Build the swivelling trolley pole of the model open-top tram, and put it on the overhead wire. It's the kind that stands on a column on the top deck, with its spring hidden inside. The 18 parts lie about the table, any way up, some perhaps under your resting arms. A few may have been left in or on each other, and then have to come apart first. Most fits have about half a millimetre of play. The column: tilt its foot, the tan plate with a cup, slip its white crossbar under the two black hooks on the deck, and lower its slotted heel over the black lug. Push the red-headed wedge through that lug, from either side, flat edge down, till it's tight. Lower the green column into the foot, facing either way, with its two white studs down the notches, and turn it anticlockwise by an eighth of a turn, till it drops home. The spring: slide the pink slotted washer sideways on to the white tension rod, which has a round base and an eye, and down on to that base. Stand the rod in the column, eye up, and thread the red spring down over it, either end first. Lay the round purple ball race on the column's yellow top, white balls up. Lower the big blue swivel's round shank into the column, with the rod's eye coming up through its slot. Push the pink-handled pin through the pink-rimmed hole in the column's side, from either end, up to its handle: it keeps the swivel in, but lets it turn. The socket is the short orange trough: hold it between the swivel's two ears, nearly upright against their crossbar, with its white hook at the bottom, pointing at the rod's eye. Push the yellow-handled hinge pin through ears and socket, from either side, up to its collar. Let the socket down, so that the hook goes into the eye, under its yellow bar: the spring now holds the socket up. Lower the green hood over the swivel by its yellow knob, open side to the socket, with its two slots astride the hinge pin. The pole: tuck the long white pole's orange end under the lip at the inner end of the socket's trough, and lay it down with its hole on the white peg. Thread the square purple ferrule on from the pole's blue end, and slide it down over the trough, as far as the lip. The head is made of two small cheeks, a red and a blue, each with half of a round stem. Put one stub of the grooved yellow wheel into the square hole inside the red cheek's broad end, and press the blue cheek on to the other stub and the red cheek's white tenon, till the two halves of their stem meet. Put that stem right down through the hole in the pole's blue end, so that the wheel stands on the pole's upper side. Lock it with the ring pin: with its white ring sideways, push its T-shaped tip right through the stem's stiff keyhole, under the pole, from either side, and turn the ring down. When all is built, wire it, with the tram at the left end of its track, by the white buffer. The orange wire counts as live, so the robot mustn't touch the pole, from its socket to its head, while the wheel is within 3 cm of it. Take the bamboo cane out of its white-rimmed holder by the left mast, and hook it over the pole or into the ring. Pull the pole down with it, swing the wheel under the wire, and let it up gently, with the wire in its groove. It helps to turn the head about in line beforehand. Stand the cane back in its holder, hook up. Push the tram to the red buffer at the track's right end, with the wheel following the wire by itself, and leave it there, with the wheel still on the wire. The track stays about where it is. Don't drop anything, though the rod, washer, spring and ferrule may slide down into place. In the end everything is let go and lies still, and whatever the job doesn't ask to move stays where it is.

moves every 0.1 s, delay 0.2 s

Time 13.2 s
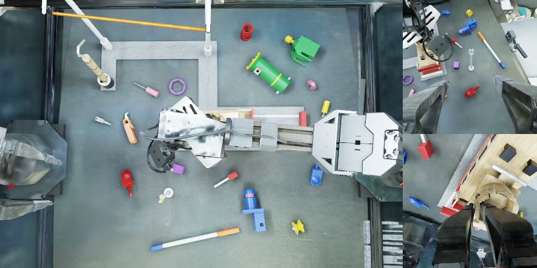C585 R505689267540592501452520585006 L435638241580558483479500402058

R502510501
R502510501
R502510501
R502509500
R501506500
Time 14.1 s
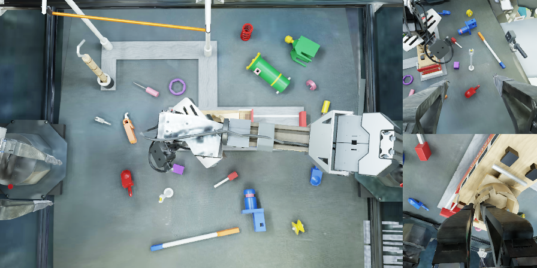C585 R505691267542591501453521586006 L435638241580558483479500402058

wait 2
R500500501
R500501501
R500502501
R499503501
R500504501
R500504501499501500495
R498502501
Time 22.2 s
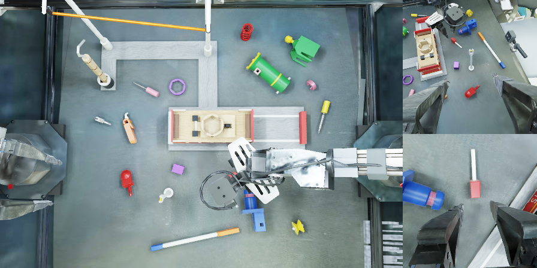C585 R517708244479597487448500585033 L435638241580558483479500402058

R497507498
R498507499
R498507499
R497507498
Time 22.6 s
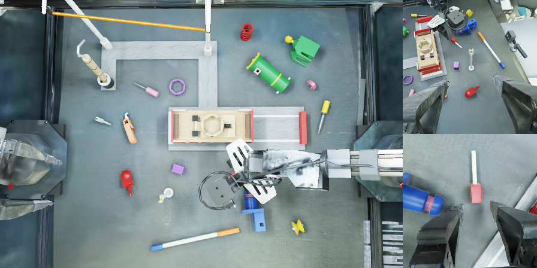C585 R517711243479597487448500586033 L435638241580558483479500402058

R498506498
R498504499
hold
hold
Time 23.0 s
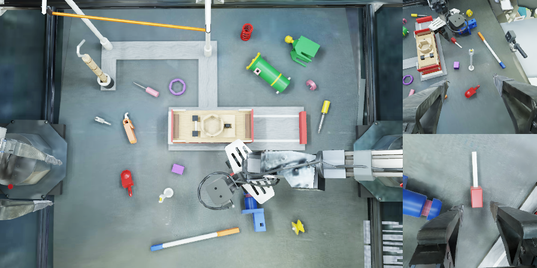C585 R516713243479597487448500585033 L435638241580558483479500402058

hold
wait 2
R500499499500500501467
R500499500500500501467
R500499500500500501481
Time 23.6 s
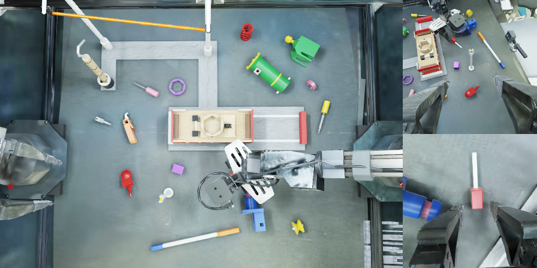C585 R516714243479597487448500585026 L435638241580558483479500402058

R500499500500500500488
R500498500500500500488
R500499500500500500488
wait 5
R499492500
R499485500
R498476500
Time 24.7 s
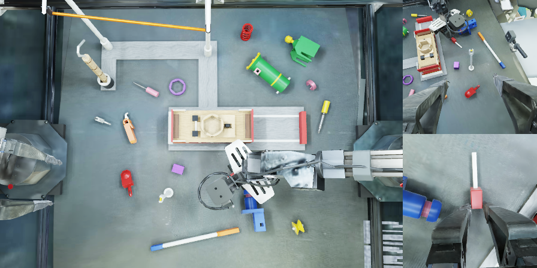C585 R516714243479597487448500585013 L435638241580558483479500402058

R495469500
R492458515497491500490
R488449529494482498490
R487451551494481498490
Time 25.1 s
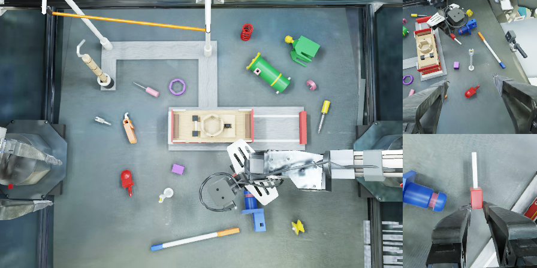C585 R517707242481597486445501584013 L435638241580558483479500402058

R487455563495482500490
R495468567496477499490
R502478569496472498490
R504490570498467500490
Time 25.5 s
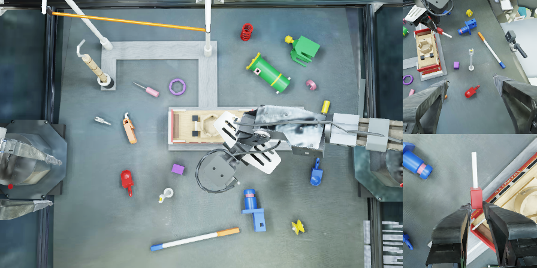C585 R514691258488597477425506566013 L435638241580558483479500402058

R503499569499464502490
R492511567501465504490
R484520565502467506490
R484518542502478504490
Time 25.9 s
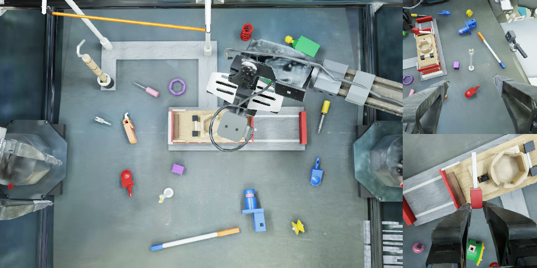C585 R515688281499596472404506527013 L435638241580558483479500402058

R488513519502487501490
R493508501501495499490
R495505493
R496502494
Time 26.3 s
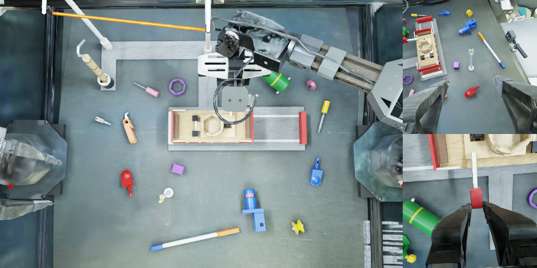C585 R511693294502596474400502502013 L435638241580558483479500402058

R498502497
R499502500
R500502501
hold
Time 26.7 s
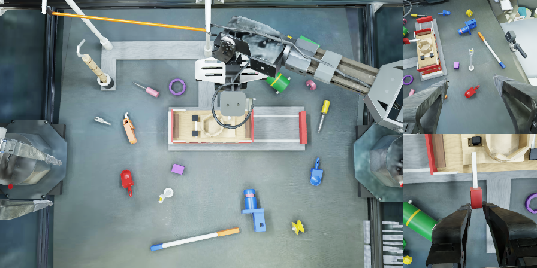C585 R510694293503597474400503500013 L435638241580558483479500402058

hold
R500502501
hold
hold
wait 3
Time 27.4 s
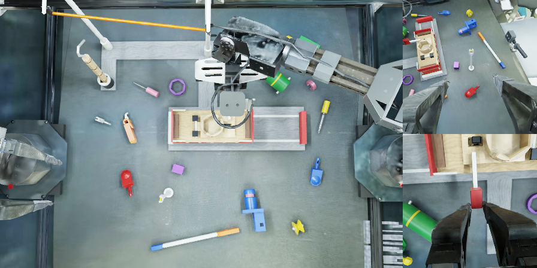C585 R510695292503597474400503500013 L435638241580558483479500402058

R500501500
R500504501500500502490
R501506501500501502490
R502508500500501502490
R502505498
R502501496
R502499494
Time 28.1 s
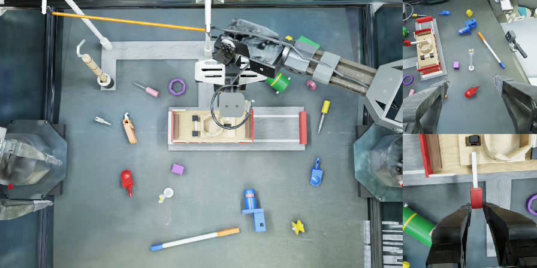C585 R510697292501597474400501501014 L435638241580558483479500402058

R503499493
R502498493
R502498494
R502499494
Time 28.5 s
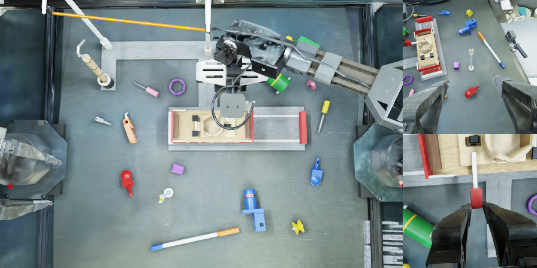C585 R510697292500597474400501502014 L435638241580558483479500402058

R502499495
R502499495
R501499495
R500498497
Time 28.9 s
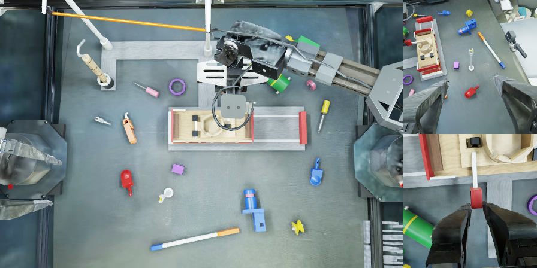C585 R510697291500597474400501502014 L435638241580558483479500402058

hold
hold
hold
hold
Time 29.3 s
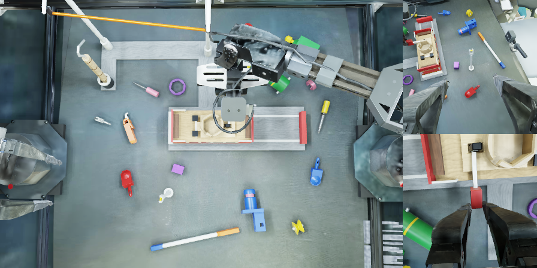C585 R510697290501597474400501501014 L435638241580558483479500402058

hold
R500499502
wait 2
R500500504499500500490
R499501505498500500490
R499502508497500500490
R497504510497500500490
R498506507497501499490
R498506501
R498505497
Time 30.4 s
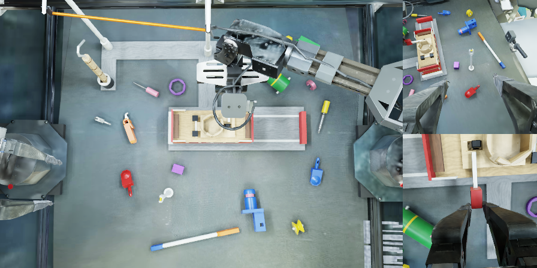C585 R510696291500596472400501501014 L435638241580558483479500402058

R499505496
R499505496
R499505496
R500505497
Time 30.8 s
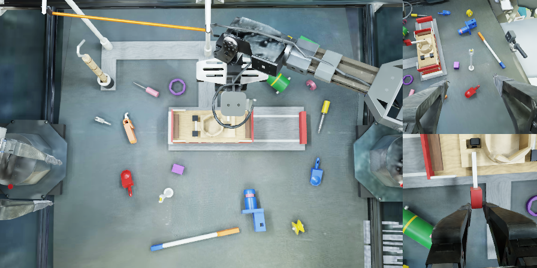C585 R510696292500596471400500501014 L435638241580558483479500402058

R500504497
R500504497
R500505497
R500504499
R500503499
R500504499
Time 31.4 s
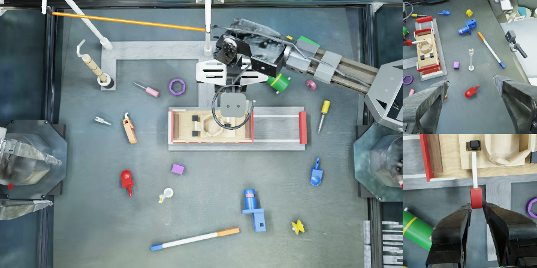C585 R510697291500596471400500501014 L435638241580558483479500402058

R500502499
hold
hold
hold
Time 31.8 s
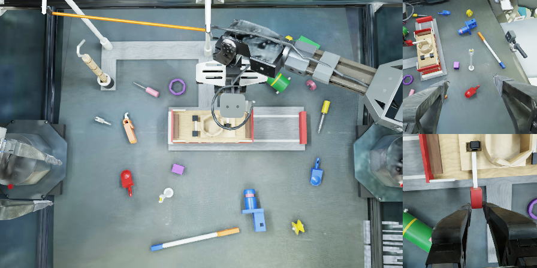C585 R510698291501596471400501501014 L435638241580558483479500402058

R500500501499500499490
R499500501
R499500501
R499500500
R499500498
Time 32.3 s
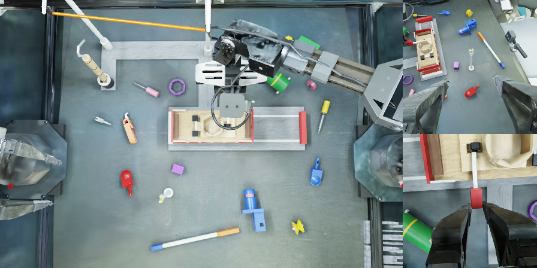C585 R510698290502595470400502501014 L435638241580558483479500402058

R499500496
R499500496
R500500494
R500500493
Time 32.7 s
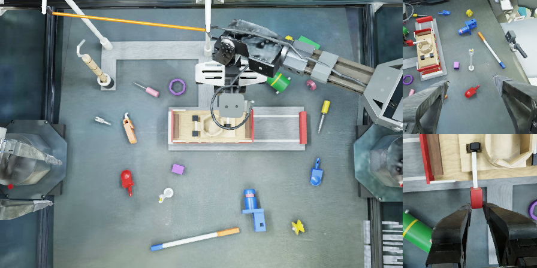C585 R510698290502595470400502502014 L435638241580558483479500402058

R500500500
R500500500500500500490
hold
hold
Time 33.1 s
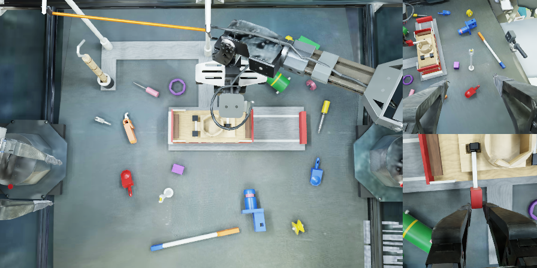C585 R510698290501595470400502502014 L435638241580558483479500402058

R500499503
R500499506
R500500508
R500500511
R500500512
R501500515
R502500513
R502500510
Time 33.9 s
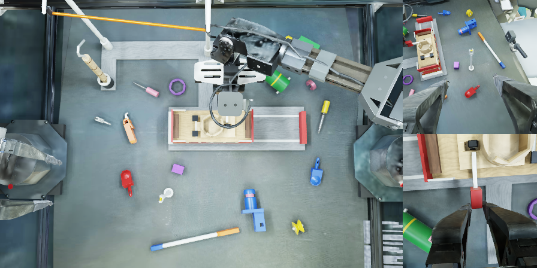C585 R509698291502595469400502502014 L435638241580558483479500402058

R502500507
R501499507
R501500507
R501500507
R502500505
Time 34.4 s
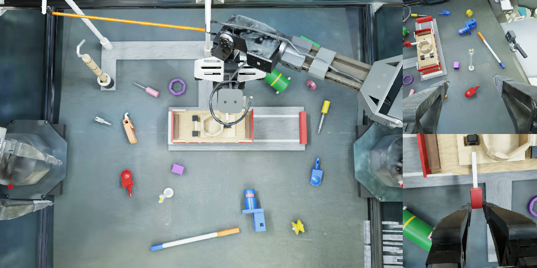C585 R509698293502595469400502502014 L435638241580558483479500402058

R502499504
R501500502
hold
hold
